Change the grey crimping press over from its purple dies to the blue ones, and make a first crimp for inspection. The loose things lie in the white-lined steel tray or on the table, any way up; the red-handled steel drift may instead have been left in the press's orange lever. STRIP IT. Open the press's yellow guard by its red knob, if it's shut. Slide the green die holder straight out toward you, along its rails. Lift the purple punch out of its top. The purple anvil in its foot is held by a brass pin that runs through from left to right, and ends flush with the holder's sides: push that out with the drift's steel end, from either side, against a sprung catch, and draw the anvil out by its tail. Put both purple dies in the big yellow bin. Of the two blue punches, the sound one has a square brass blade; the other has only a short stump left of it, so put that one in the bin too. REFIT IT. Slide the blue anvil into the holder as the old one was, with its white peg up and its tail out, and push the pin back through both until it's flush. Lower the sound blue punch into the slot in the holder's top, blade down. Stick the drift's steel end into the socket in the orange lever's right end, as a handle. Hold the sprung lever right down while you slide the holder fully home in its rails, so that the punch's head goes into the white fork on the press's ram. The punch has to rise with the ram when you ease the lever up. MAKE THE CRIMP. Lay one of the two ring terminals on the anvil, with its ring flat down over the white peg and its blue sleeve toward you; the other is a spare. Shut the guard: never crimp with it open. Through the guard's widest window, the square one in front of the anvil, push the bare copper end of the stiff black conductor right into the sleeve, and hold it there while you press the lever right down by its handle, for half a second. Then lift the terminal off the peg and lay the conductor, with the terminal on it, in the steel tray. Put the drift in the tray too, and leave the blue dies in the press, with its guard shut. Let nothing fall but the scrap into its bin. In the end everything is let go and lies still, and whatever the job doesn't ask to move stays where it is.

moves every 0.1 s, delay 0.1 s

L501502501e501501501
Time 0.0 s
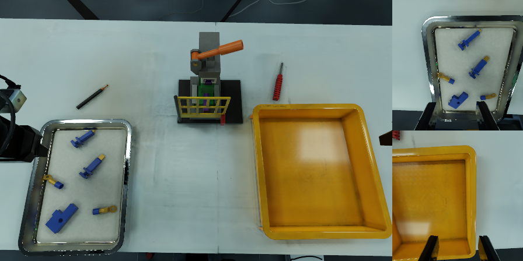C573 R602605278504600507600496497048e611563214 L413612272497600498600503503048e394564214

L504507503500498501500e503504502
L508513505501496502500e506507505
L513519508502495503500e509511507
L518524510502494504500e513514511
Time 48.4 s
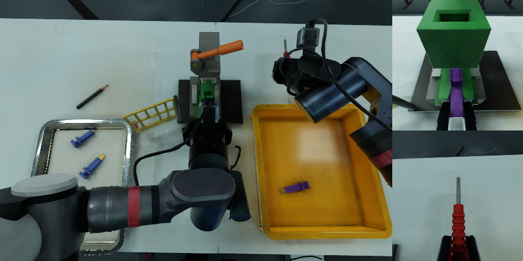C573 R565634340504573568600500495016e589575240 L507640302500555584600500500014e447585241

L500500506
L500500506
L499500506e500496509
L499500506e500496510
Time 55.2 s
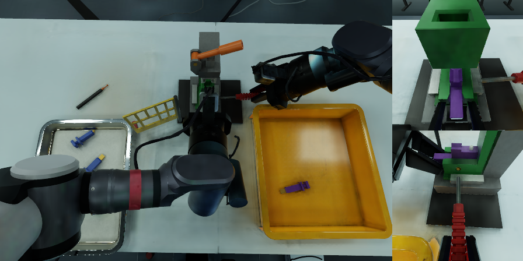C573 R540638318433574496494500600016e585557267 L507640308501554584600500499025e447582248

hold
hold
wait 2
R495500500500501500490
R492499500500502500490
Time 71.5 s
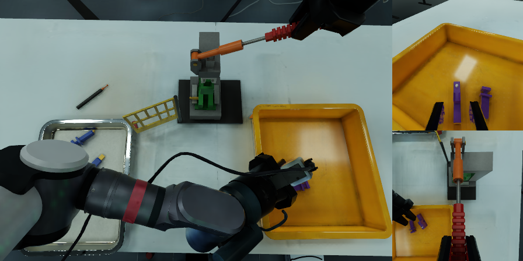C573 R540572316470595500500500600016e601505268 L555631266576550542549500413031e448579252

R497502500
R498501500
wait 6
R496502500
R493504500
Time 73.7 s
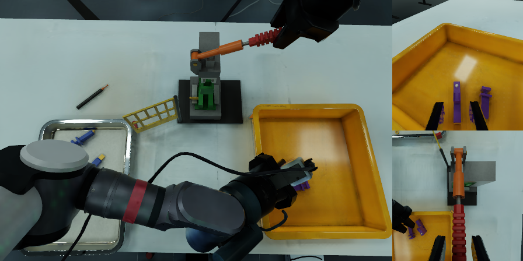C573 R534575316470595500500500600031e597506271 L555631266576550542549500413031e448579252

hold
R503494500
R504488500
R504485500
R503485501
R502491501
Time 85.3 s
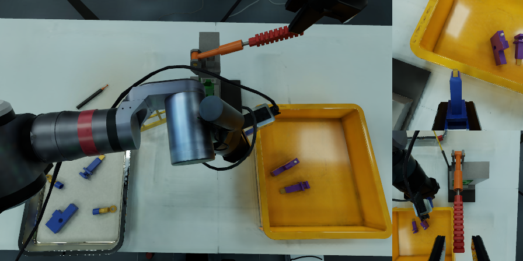C573 R537567316470595500500500600031e599503269 L531630285551585514535494406019e435569264

L533489495505503494490e519496506
L512496498502502498490e508498503
L502500500
hold
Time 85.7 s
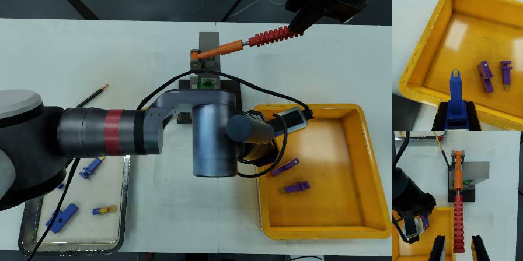C573 R537567316470595500500500600031e599503269 L543626283558580516531497405019e443568266

hold
hold
L505502502501500499490e504499501
L519507504502502496490e514497504
L532510507503504494490e525494506
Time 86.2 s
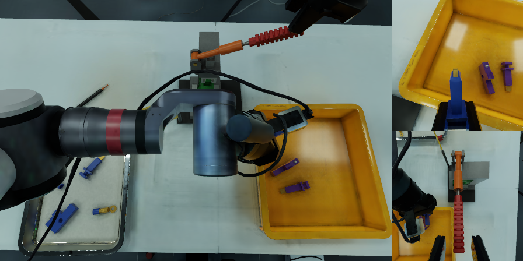C573 R537567316470595500500500600031e599503269 L545627284560578517531497405020e444568267

L536511510504504493490e531491507
L532508512505504493490e528491506
L521505509504503496490e520493504
L509502504e509497502
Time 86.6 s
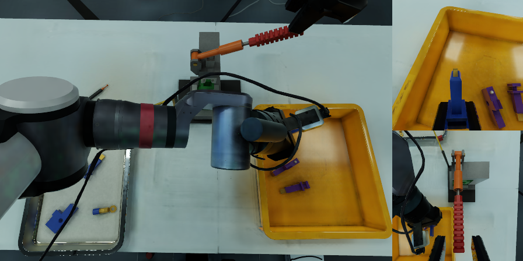C573 R537567316470595500500500600031e599503269 L558631288568571517525499403020e454565269

L502501500
hold
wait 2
L500500499500500500514
L500500500500500500513
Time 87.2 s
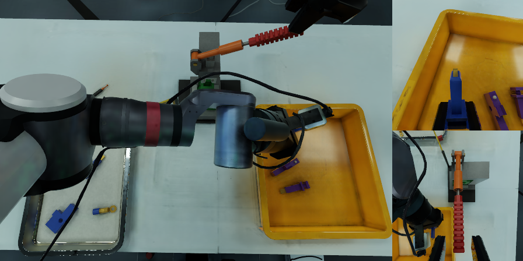C573 R537567316470595500500500600031e599503269 L559631289568571518525500403020e456564269

L500500500500500500511
hold
hold
hold
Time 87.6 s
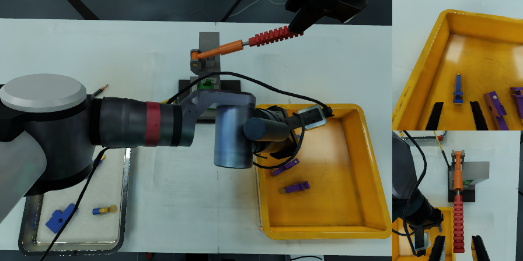C573 R537567316470595500500500600031e599503269 L559631289568571518525500403031e456564269

hold
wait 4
L498501499e499501499
L494503498500498501500e495504498
L487504498501495501500e489507495
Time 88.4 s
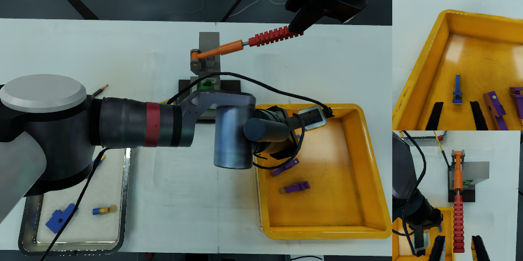C573 R537567316470595500500500600031e599503269 L558631288568571518525500403031e455565269

L482503499501492501500e484510492
L478502501502489500500e481512490
L477498503503487499500e479513487
L475494505504486498500e478513486
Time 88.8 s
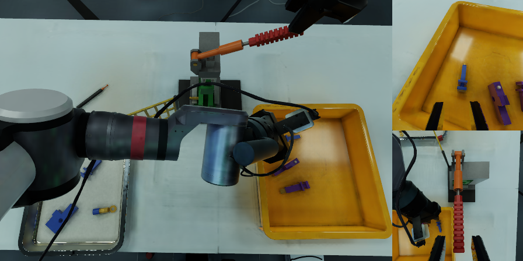C573 R537567316470595500500500600031e599503269 L551632288565571529537503407031e449569266

L476489507504485496500e478512485
L477486508505485495500e479511485
L479485508505486494500e482509487
L483487507503489495500e486506490
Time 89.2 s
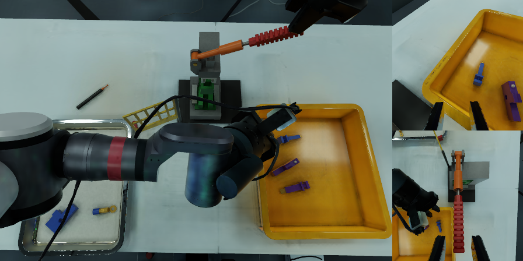C573 R537567316470595500500500600031e599503269 L542627291561564547556506418031e441573260

L489491505502493497500e491503494
L495496503501497499500e497501497
L498499501
hold
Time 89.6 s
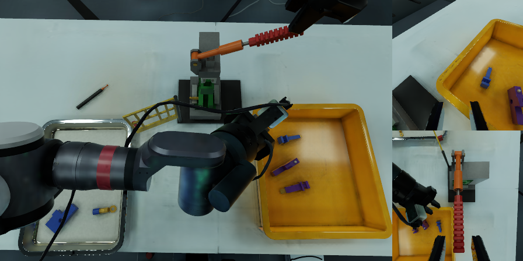C573 R537567316470595500500500600031e599503269 L539624292559561553563506422031e438575258

hold
L499500502
L499500502
L497502503500498500500e500501498
L491509507500492500500e502504495
L483517513500485501500e505507492
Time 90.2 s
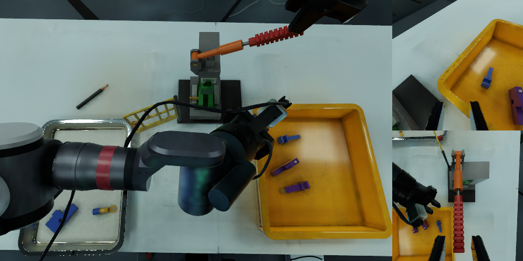C573 R537567316470595500500500600031e599503269 L537625294558561555565506425031e438575257

L477523514500481502500e508509488
L472524514502476501500e510511485
L467523513504473499500e512512483
L466519510506473498500e512512481
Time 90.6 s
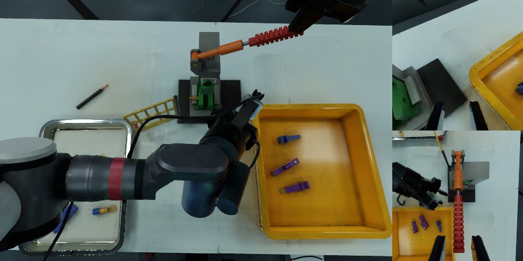C573 R537567316470595500500500600031e599503269 L526633301537559571586508449031e441579252

L465513508508474496500e512511481
L468507503510477495500e511510481
L472503499511480495500e511508483
L479500496510484494500e511507485
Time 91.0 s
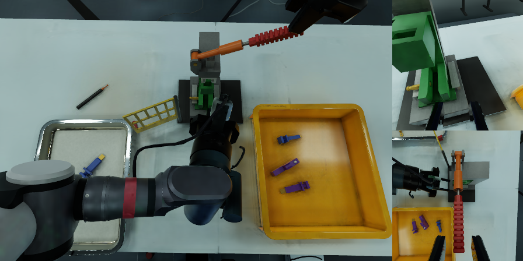C573 R537567316470595500500500600031e599503269 L512637305511547587599506485031e445583245

L486498495508489495500e508505488
L492498496505493497500e505503492
L498499497502497499500e503501497
hold
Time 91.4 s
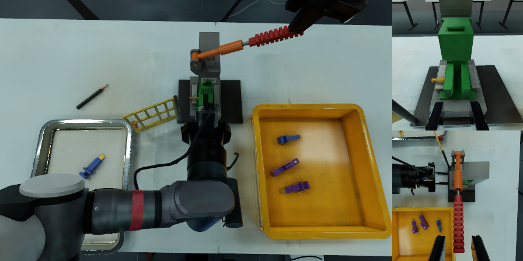C573 R537567316470595500500500600031e599503269 L506636303500538592600501500031e448585241

hold
hold
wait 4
L500502506500501500516
L500504512500502500516
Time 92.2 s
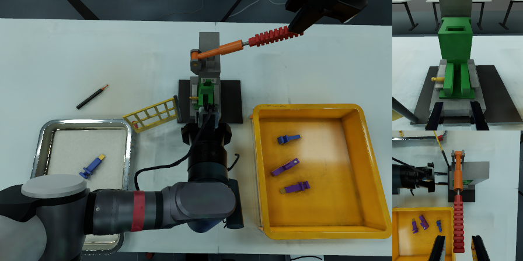C573 R537567316470595500500500600031e599503269 L506636303500538593600500500034e448585241

L499503512500501500510
L498502513
L499503514500501500500
L500502513
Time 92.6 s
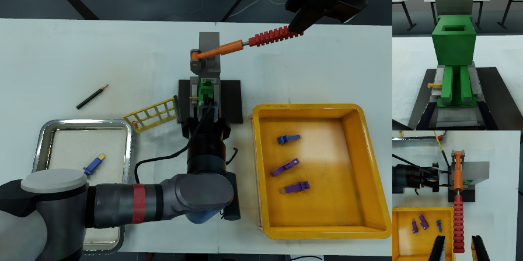C573 R537567316470595500500500600031e599503269 L507638308502538592600500498047e449584243

L499501511
L498500511
L499500511
L500500507500500500460
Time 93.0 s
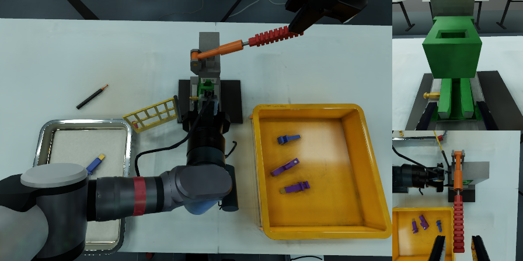C573 R537567316470595500500500600031e599503269 L507638312502538592600500497047e449583245

L500500503500500500460
L500500501500500500461
L500500501500500499461
L500500501500500499460
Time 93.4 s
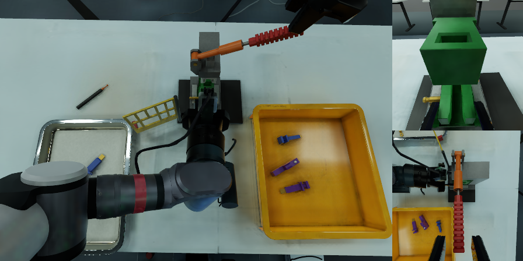C573 R537567316470595500500500600031e599503269 L506638313502538593600500497040e450583245

L500500496
L501500492
L501500488500499500490e501500500
L500500488e502500500
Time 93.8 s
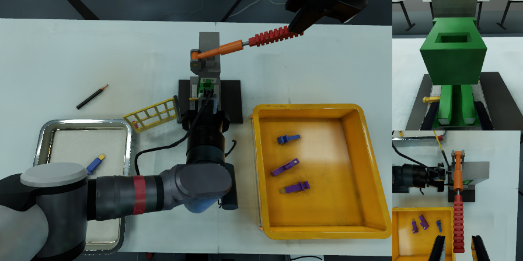C573 R537567316470595500500500600031e599503269 L506638312502538593600500498040e449583245

L501500489
L500500488
L500500487501499500490
L500500488
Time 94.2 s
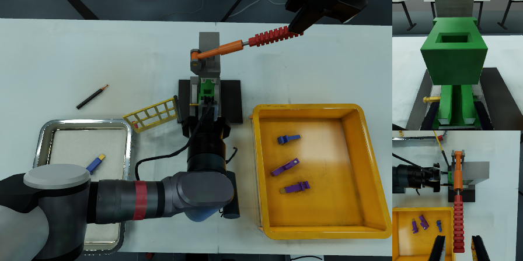C573 R537567316470595500500500600031e599503269 L506638307501538593600500499040e450583244

L501500492
L500500497
L500500498500500500514
L500500498500500500509
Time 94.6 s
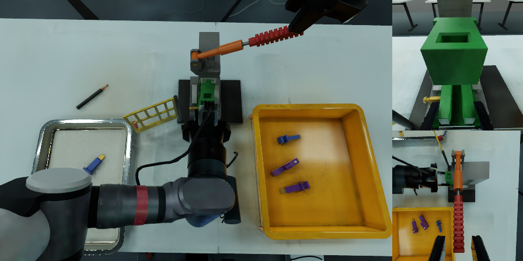C573 R537567316470595500500500600031e599503269 L506638305500537593600500499040e450584243

L500500498500500500507
hold
hold
hold
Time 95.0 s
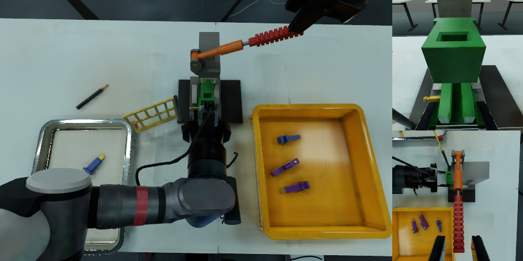C573 R537567316470595500500500600031e599503269 L506638305501537593600500499047e450584243

L500499494
L500498488
L500499490
L499498492
L498496491
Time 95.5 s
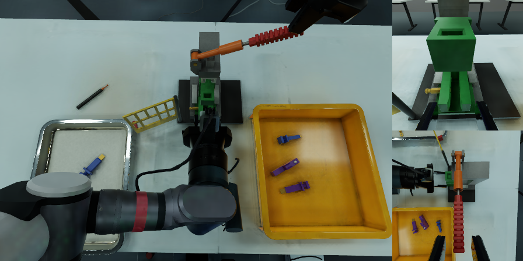C573 R537567316470595500500500600031e599503269 L507637301501537593600500499047e449585241

L498497491
L497495491
L496492491
L497494494
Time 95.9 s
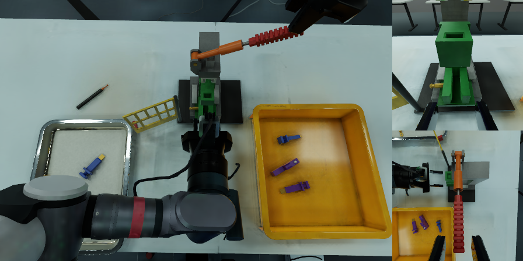C573 R537567316470595500500500600031e599503269 L507635298501537593600500499047e448585240

L496494494
L496492491
L497495493
L497495493
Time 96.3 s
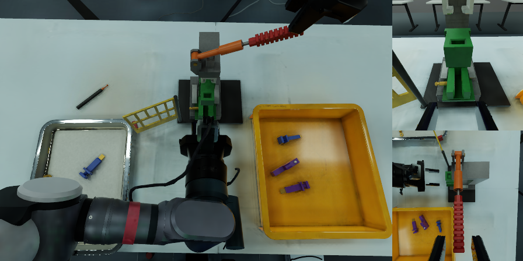C573 R537567316470595500500500600031e599503269 L506632294501537593600500499047e445585240

L496492492
L497494493
L498498498
hold
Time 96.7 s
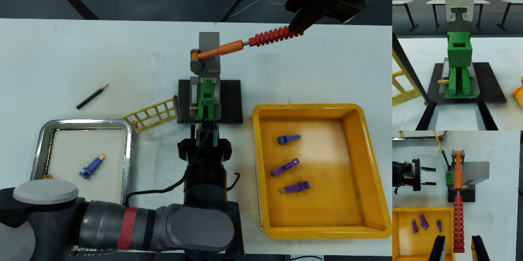C573 R537567316470595500500500600031e599503269 L505630292501537593600500499047e444585239

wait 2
L497502500498499499500e497500499
L492506498495498496500e490500497
L486511495490497491500e479500494
L479514492486497487500e469499490
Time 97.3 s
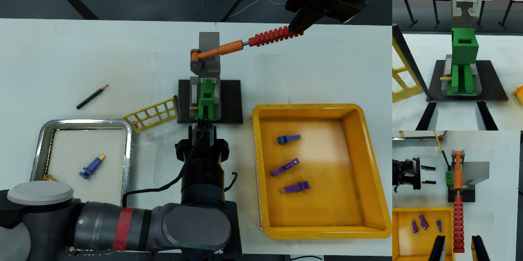C573 R537567316470595500500500600031e599503269 L503631291501542591600496501047e440585238

L475511489484496484500e462497487
L473506487484494482500e458493484
L474497487484494479500e455490482
L476488487486495477500e453485481
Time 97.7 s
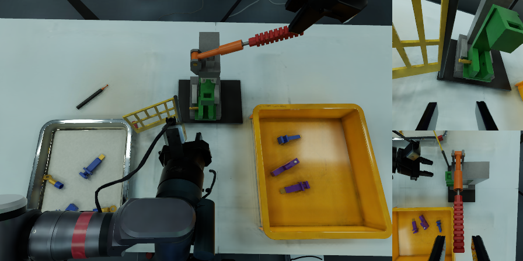C573 R537567316470595500500500600031e599503269 L494635286509560579596473510047e425583233

L478478488488496477500e454481480
L483471487490497478500e457478481
L487465488492498480500e462477483
L492464488494500482500e468477485
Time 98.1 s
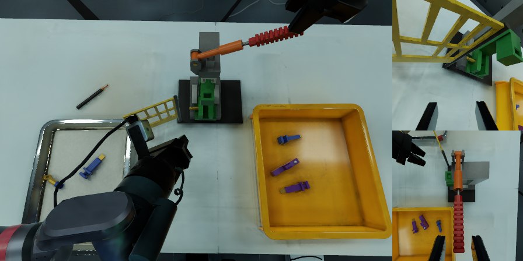C573 R537567316470595500500500600031e599503269 L487625281526567569582446521047e408576225

L496465489495500485500e474479488
L497473491496501489500e482483492
L499482495498501493500e489489495
L499493498e496496498
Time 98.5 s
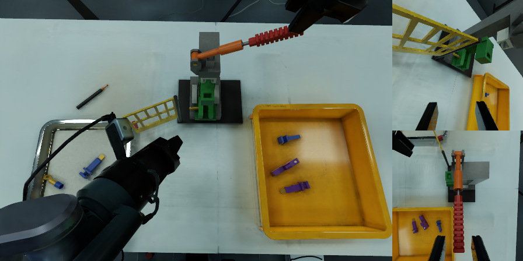C573 R537567316470595500500500600031e599503269 L485613277540565564570433524047e398568221

hold
hold
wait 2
L497503500499498500500e500500497
L487511499493492498500e498498493
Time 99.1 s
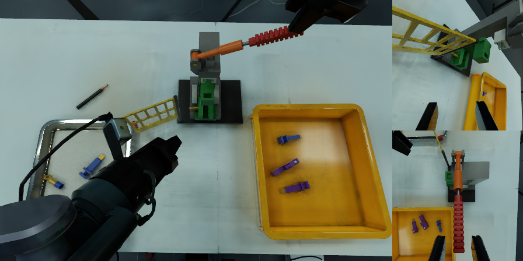C573 R537567316470595500500500600031e599503269 L485612276541565564569432525047e397567220

L474523496486485496500e495495486
L460533492480478495500e493492480
L448539486476471494500e491489476
L439541479473464494500e490486473
